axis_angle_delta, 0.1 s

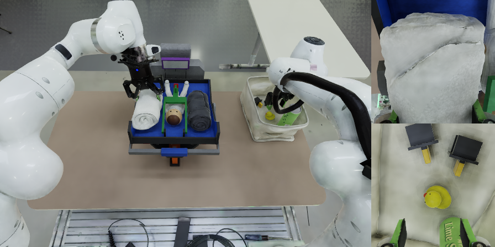R 618 -445 105, -1 3 -100, 29 -96 -3, 64. L 523 109 242, -38 -17 -91, 5 -98 17, 71. Camera 0 2 897, 55 -3 -83, -2 -100 3

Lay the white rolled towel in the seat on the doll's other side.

right position: -0.1 -0.5 -0.6; rotation: -0.55 -0.26 0.80 1.9
left position: 0.1 -0.1 -0.4; rotation: -0.43 -0.85 0.28 0.1; gripper: 3.2
